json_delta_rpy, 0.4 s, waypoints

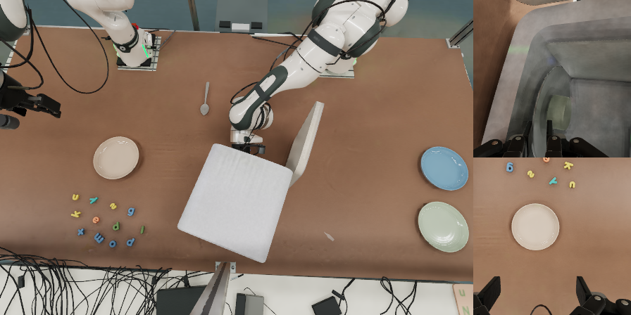R 566 -520 432, -9 -9 -99, 1 -100 8, 89. L 670 51 60, 91 5 -41, 41 4 91, 20. Camera 873 36 1030, -32 -1 -95, -4 100 0

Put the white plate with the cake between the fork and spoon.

{"left": {"position": {"x": 19.6, "y": -2.8, "z": -4.0}, "rotation": {"roll": 1.3, "pitch": 1.0, "yaw": -1.0}, "grip": 0.23}}
